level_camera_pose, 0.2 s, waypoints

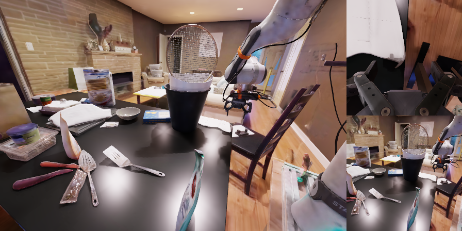R 401 331 753, 1 100 -1, 93 -2 -36, 89. Camera 431, 2 41 91, 100 -4 0
R600583438501600499593498464089

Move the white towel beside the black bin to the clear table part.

R600585441500600500591500458089
